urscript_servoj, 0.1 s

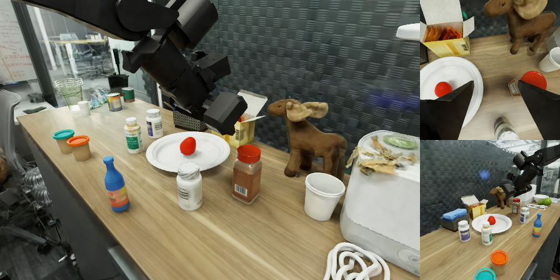R joints -10 123 107 -34 0 0, 560 -97 136, 63 -11 -77, -17 -99 -1, 66. Camera 252 -370 308, 65 62 -45, 69 -72 -1
servoj([-0.1715, 2.1460, 1.8591, -0.5903, -0.0013, 0.0016])
rq_move(60)

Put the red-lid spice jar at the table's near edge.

servoj([-0.2983, 2.1354, 1.8098, -0.5512, -0.0020, 0.0000])
rq_move(61)
